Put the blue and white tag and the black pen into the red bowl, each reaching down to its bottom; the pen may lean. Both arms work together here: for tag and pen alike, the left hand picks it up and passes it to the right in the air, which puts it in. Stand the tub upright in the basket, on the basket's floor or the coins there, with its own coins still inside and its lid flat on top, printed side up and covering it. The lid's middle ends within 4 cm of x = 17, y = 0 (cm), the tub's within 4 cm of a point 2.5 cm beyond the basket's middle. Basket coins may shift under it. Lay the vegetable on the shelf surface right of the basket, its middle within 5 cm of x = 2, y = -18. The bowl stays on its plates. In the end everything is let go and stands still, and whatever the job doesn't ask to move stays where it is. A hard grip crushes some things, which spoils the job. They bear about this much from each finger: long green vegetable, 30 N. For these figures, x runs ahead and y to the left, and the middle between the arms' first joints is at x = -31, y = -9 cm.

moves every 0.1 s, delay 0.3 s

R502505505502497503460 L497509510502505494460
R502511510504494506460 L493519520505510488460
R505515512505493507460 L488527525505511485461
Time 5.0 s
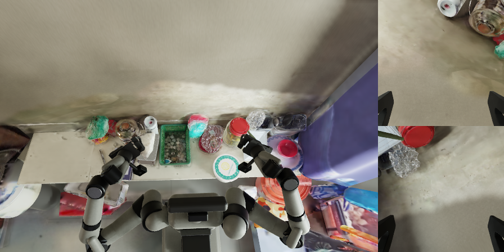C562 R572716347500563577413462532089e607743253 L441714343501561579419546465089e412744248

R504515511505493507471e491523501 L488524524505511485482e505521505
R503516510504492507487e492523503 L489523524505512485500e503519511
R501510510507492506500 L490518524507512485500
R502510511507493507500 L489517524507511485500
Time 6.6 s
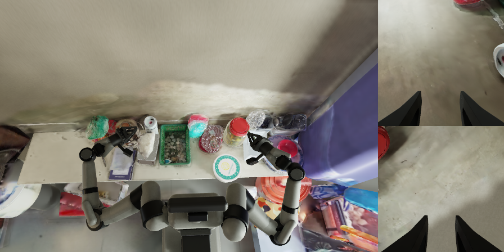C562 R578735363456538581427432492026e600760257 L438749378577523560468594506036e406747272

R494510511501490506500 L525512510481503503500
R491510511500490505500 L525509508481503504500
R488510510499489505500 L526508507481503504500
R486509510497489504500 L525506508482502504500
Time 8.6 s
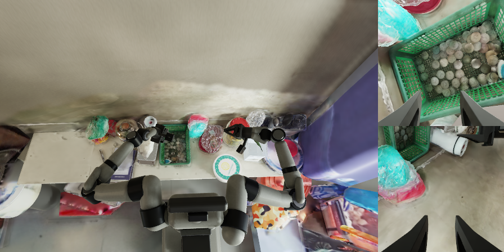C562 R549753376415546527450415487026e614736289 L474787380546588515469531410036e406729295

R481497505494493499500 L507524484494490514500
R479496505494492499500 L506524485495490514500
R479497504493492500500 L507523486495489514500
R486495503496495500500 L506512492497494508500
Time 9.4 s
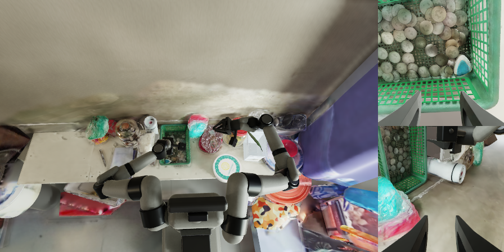C562 R537754380415552504448415494026e607729307 L474805370506599509491510401036e414738302

R493497501498497500500 L503504499499498504500e508497511
R493499500498497500500 L501505500499497505500
R492500499498497500500 L503509496498497505500
R493499499498497501500e495492507 L504508494498497503500
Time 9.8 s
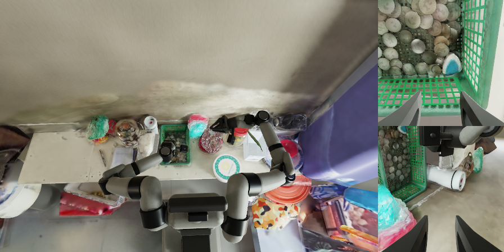C562 R534755380415552498448415496026e604727312 L474810367497600504497504400036e418739306

R493500498498497500500e495491507 L502506497499497504500
R494498499498497500500 L502506496498498504500
R494498500498497500500 L503507495498498504500
R495500499 L502503498
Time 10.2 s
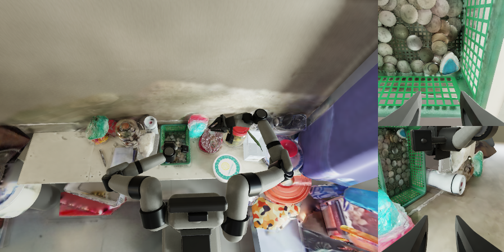C562 R531756380415552494448415497026e602725315 L474814365491600502503502400036e421739309

R496499498 L502501499e503495505
R498499497 Le502495504
R498499498
R498499498
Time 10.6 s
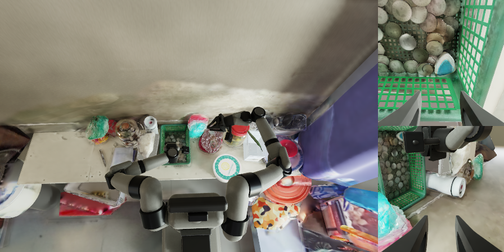C562 R530756381415553492447415498026e600724316 L475815364488599500505500400036e423739311

hold
L501502499
hold
hold
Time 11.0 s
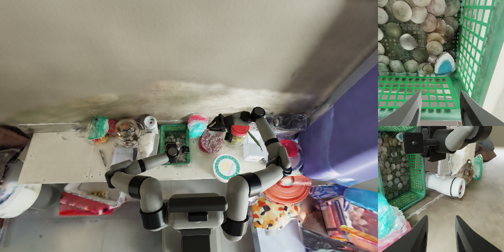C562 R530755381415552491448415498026e600724317 L475815364488599499505500400036e423738312

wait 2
L499515498499500499500
L499528497498500497500
L499533494497500497500
L501523494497500498500
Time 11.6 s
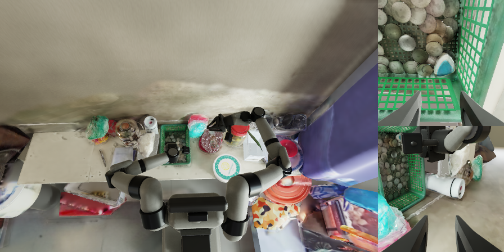C562 R530755380415552491448415498026e600724317 L475816364488599500505501400036e423740311

L502517497498501498500
L501514500
L499515499499500498500
L500514497
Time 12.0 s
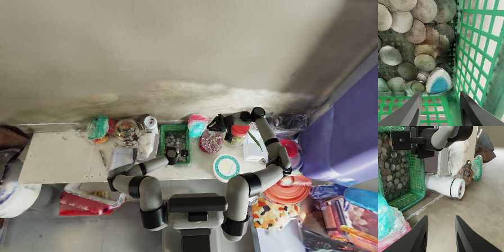C562 R530755380415552491448415498026e600724317 L474827362490599497504498400036e424745309

L501510499499500498500
L501508500
L501506500
L500506499
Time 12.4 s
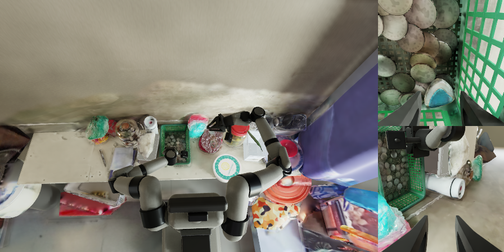C562 R530755380415552491448415498026e600724317 L474832362491600497504497400036e424748308

L499507499
L497508499
L498506498
L499503497
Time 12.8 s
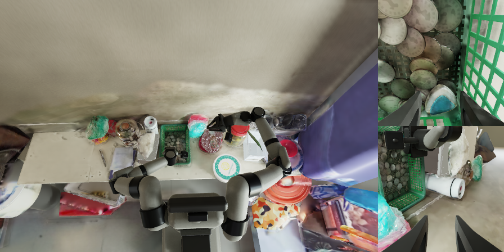C562 R530755380415552491448415498026e600724317 L474834362492600497503497400036e425749307

L500502497
L501502497
L501502497
L500502497
L501502497
L502502498
hold
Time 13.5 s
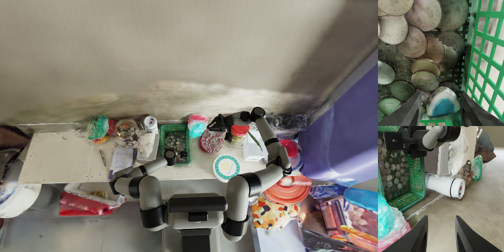C562 R530755380415552491448415498026e600724317 L473835363492600497504497400036e425749307

hold
L499501499499500500495
L500501499499500500495
L499500500500500500495
L499499501500499500495
L500499500500500500495
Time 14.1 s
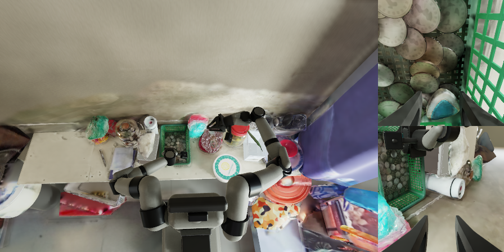C562 R530755380415552491448415498026e600724317 L473835362493600496503497400032e425750307

L500500500500500500495
L500500500500500500495
L500500500500500500495
L500500500500500500495
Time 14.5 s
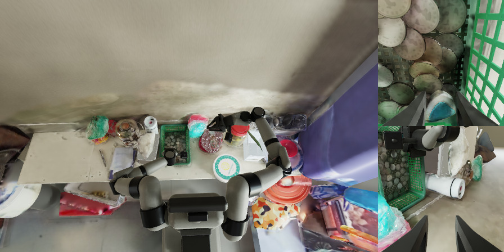C562 R530755380415552491448415498026e600724317 L473835362493600496503497400027e425750307

L500500500500500500508
hold
hold
hold
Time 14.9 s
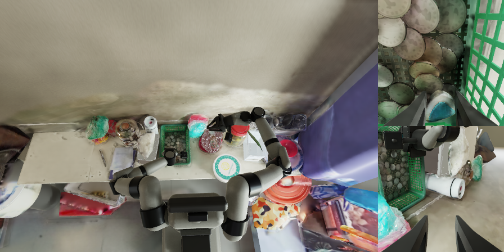C562 R530755380415552491448415498026e600724317 L473835362493600496503497400026e425750307

R498501498 L500498503
R496503497 L500496506
R496505497499500499500 L501488509
R498506499 L503480512
R497507498498502498500 L506468516
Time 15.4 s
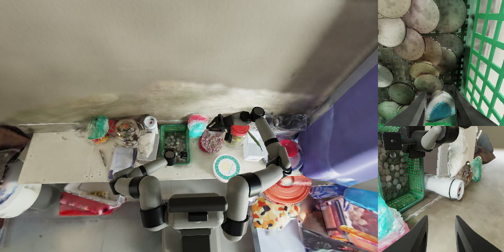C562 R528754379415552489448415495026e600724316 L473835362493600496504496400026e425749307

R497504499 L508462517
R499504499 L508471513
R500503501 L506471508
R499504500 L506467502
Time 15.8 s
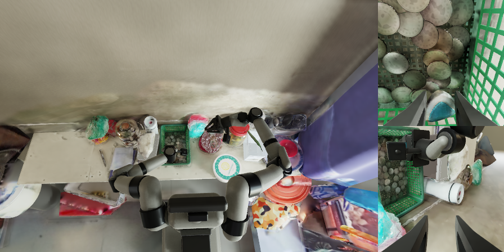C562 R526756378416553489447415497026e600724316 L474826366493600495504495400026e425746310

R499505499498501499500 L507461505
R499506499 L503459507503502500500
R499506500 L504460502502505499500
R499503502 L504461501502506499500
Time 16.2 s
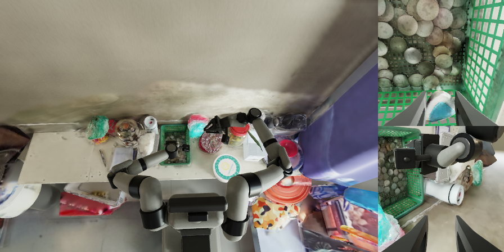C562 R525756377416553488447415497026e600724316 L477815368493600495504496400026e424739312

R497503500 L504471502505511499500e491472500
R497504499499501499500e501495499 L506480502506517498500e489476495
R497506498e501495499 L505487501507519497500
R498507499499502498500 L504488502507518497500
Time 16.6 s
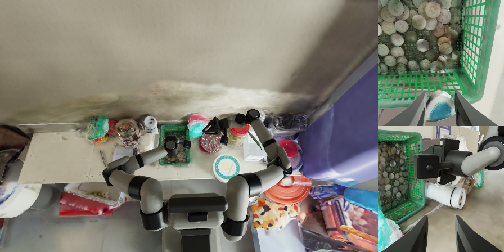C562 R523757376416554488446416498026e600724316 L479802368495600498495498400026e421731312

R498502502 L505487502508518496500
R496502500 L505488503508519496500
R496504500499501499500 L505488502507519496500
R497506499 L505489501507518497500
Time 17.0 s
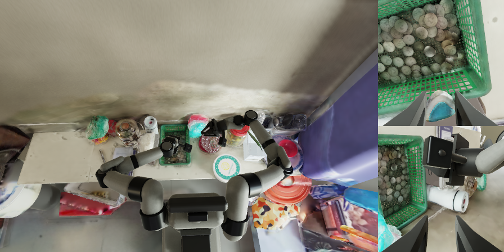C562 R521759374417555487445416499026e601723316 L482798367500600507468507405026e416725309

R497505500 L506488501507518496500
R496505500 L506488502507518496500
R496506500499501499500 L505487504508518496500
R496507500 L506487502508519496500
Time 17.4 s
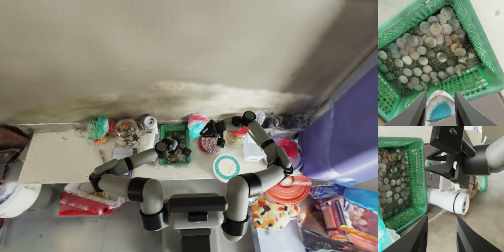C562 R519760373417555486445417499026e601723315 L485795366508599513445516418026e413722305

R495507500 L507486502508519496500
R495505501 L506486503508518497500e497485496
R495506499 L505487504508518497500e498486497
R495509498499501498500 L504487504508518497500
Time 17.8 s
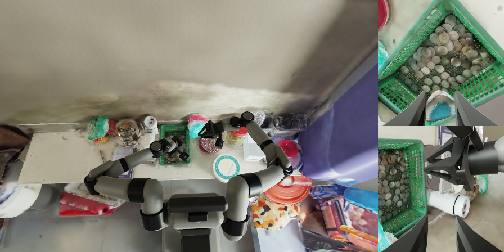C562 R518761373418555486444417500026e600723316 L487792366518597517427525436026e410718302

R495509499 L503489503508518497500
R495507500 L504488504508518497500
R494505501 L504487505508518497500
R494507500 L505487504508518497500
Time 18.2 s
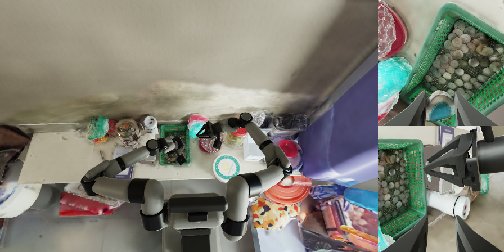C562 R516762372418556486443418500026e600724316 L490788365528594519416533457026e410715301

R495509499 L505487504508519496500
R495509499 L506488503508519496500
R495509500 L506488504508518497500
R494508500 L508487502507519496500
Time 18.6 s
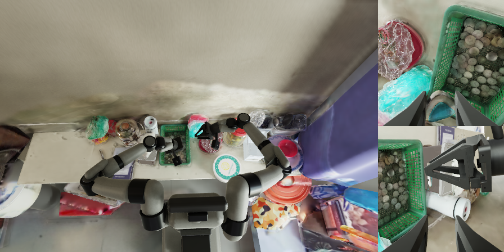C562 R513763372419556486443418500026e600724316 L492785364537591519410540483026e410714301

R494508499 L508487502507519496500
R495508499 L507487503508518496500e502511506
R495508500 L507489501507517497500e503513506
R496508501 L507492499505515497500
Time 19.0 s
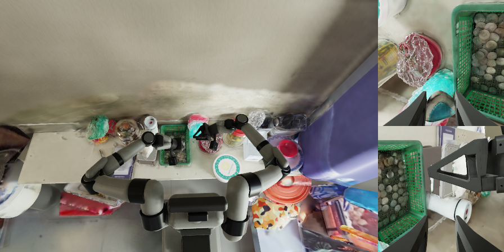C562 R511765371419556486443418500026e599726316 L495781364547587515412546513026e410715303

R496507500 L507495497503513497500
R497507500 L504493502505512497500
R496507500 L504492501506513497500
R497507501 L506493500504513498500
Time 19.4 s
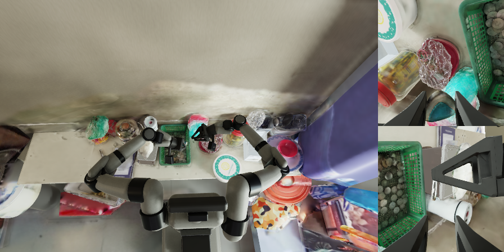C562 R509766370419556486443418500026e599727316 L497778364554584510419547535026e411719305

R498506501 L505495500502507499500
R500505501 L503496502
R501505501 L500497502
R501505501 L500497502
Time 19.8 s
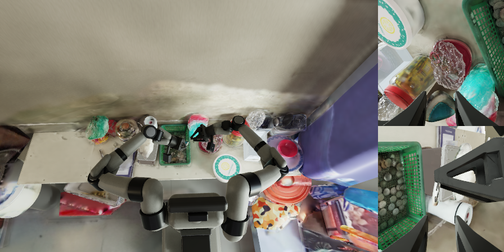C562 R508767370419556486443418500026e598728317 L498776364557582506426547548026e413722307

R501505501 L500497502
R501504501 L500497502
R500502501
hold
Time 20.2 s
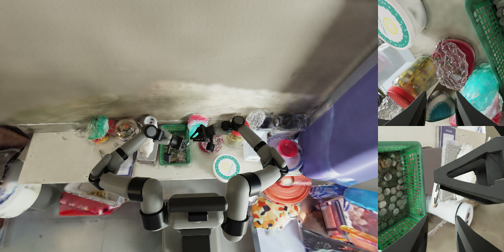C562 R508768370419556486443418500026e598728317 L499776364557582506427548549026e413722308

hold
R494506499499500500493
R489511498499500500493
R488513497
R491510498
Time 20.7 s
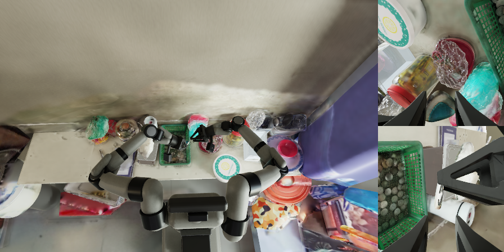C562 R507768370419557487443418501024e598729317 L499775364557582506427547549026e413722308

R494505499
R494503499
R493503499
R492504498
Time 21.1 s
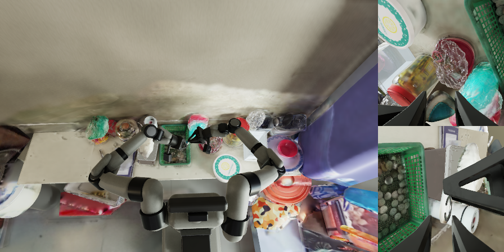C562 R504773370419557486443418501019e596732317 L499775364557582506427547549026e413722308

R493504498
R493504498
R495503499
R497501499
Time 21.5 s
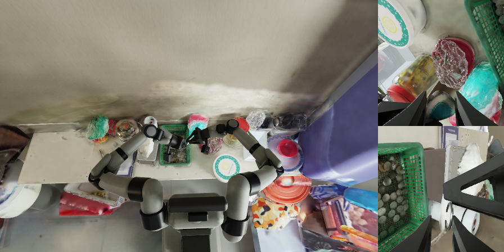C562 R501774369419557486443418501019e595734318 L499775364557582506427547549026e413722308

hold
hold
hold
R499499500501500500495
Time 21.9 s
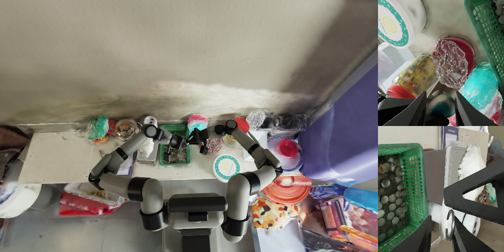C562 R500775369419557486443418501019e595735318 L499775364557582506427547549026e413722308

R499499500500500500495
R500500499500500500495
R501500500500500500495
R501500500500500500495
R500500500500500500495
R500499500500500500495
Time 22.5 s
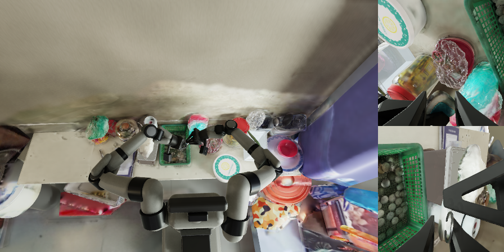C562 R500775369419557486442418501011e595735318 L499775364557582506427547549026e413722308

R501500500500500500495
hold
hold
hold
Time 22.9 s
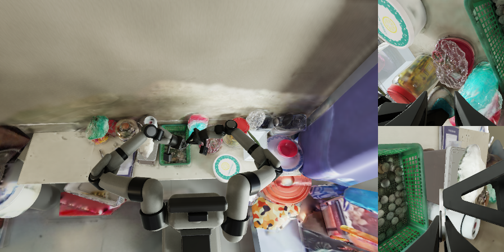C562 R500775369419557486442418501004e595735318 L499775364557582506427547549024e413722308

R500499500500500500508
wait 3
L500500500500500500517
L500500500500500500517
L500500500500500500511
hold
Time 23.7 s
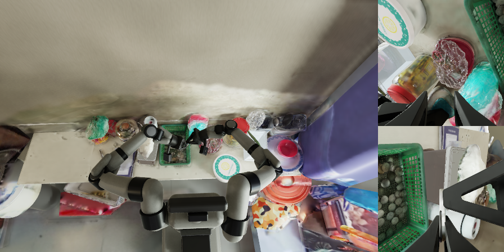C562 R500775369419557486442418501004e595735318 L499775364557582506427547549030e413722308

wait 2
R507497501 L490490500
R513493502 L479479499499498500500
R517489503 L473471500499497500500
R512491503 L483480498
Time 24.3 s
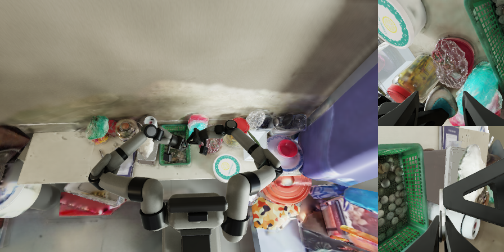C562 R501775369419557486442418501004e595734318 L498775364557582507427547549040e412720307

R514490504501502498500 L480490500496494500500
R518490503501503497500 L473494500493490499500
R519490504501503497500 L468495503494489500500e491489484
R520494504501504496500 L465499506493487500500e492491485
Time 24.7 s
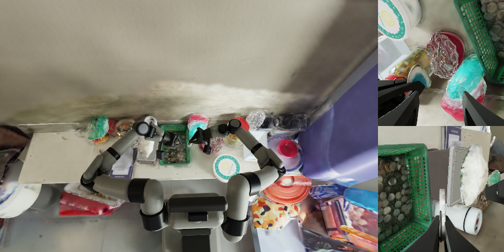C562 R505774369420558486441419502004e597731316 L490767365557582508425548545040e409713303

R522495504501506494500 L465502505492486499500
R518495503501505495500 L471505502492488500500
R518496503500505495500e509491490 L471505502492488500500
R520497502500505494500e509491489 L469503504492486500500
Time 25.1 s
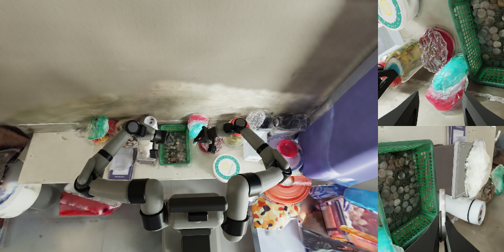C562 R514771370422562491437422505004e602726313 L476763367557582511419553527040e407708297

R517496503501505495500 L471502505494488501500
R519499502500505495500 L470501505493488501500
R519497502500505494500 L468502504492487499500
R517498503500505495500 L472503503493489500500e497499494
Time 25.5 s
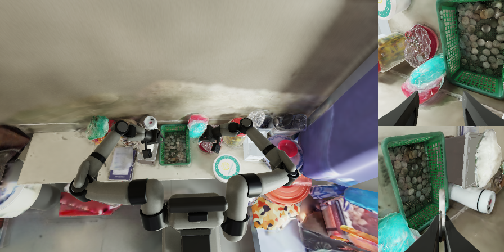C562 R521770371427568497432427508004e605721309 L464764368555583513416554508040e405704293

R517497502501505495500 L470503503493488501500
R518496501501505494500 L468503503491486499500
R516496502501504495500 L471505502492489500500
R517496503501505495500 L471504502493489500500
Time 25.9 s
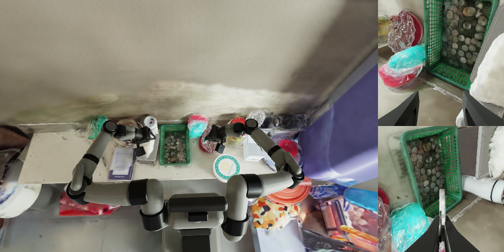C562 R528770372432573501428432513004e608716306 L454763370554583515417556490040e405702290

R519496502500506494500 L470500504493487499500
R517496502500505495500 L473502502493489500500
R518496503501505495500e504493491 L472502502493489500500
R520496502501505494500e505492489 L469502503492486499500
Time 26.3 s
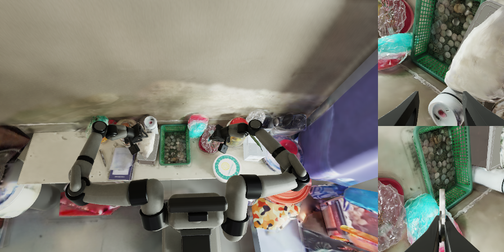C562 R535769372438578506424438518004e610711302 L442764372553583516422555470040e405701290

R517498502500504495500 L475503502493489500500
R519500501499505495500 L477504502493489499500e498504499
R521498502500507494500 L473503504492485499500e498504498
R528497502501508492500 L466507503491481499500
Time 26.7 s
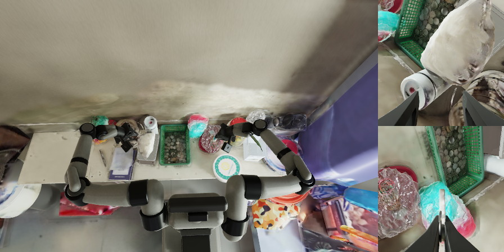C562 R543768373445583510420444521004e611707298 L429764373550585517429551452040e405700289

R527496502501507492500 L466510500491480499500
R527495503501507492500 L471510498492481498495
R526496502500507492500 L473510498492481498495
R526496501500507492500 L475511497492481498495
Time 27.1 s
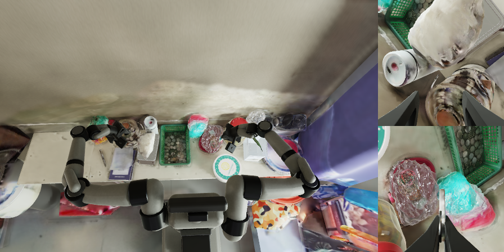C562 R552768374453587515418451529004e612702294 L419764375548585521443548433040e405700288

R526495502501507492500 L478512496493480498495
R526495502501507492500 L482513495494480497495
R526496502500507492500 L485511495495481497495
R526496502500507492500 L490510496496481497495
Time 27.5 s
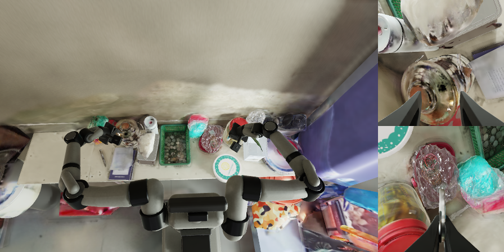C562 R562767375464591520416459537004e612697290 L408767375544586526465543417033e405698285

R527495503501507492500 L491512494496480497495
R528495503501507492500 L492511494496481497500
R527496502501507492500 L491510495496481497500
R527496502500508491500 L492510496497480497500
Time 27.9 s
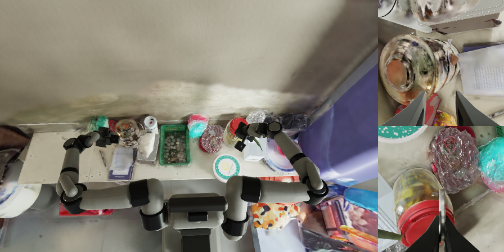C562 R573766375476594523416468545004e612693287 L403772373539586532491538408026e405695281

R529496502500508491500 L493511495497480497500
R528496503501507492500 L493511494497481497500
R530497502501507492500 L492510495497481497500
R532498502501508492500 L492511495496480497500
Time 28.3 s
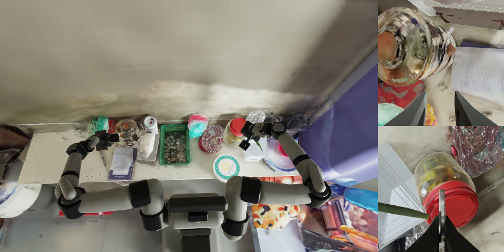C562 R583764376489596525419477553004e612690285 L399776372532586539518534408026e405692278

R533498502501509492500 L493511495496480497500
R533499502502509493500 L494511494497481497500
R533500501502508494500 L493512494497481497500
R533502500502508495500 L492512494496480497500
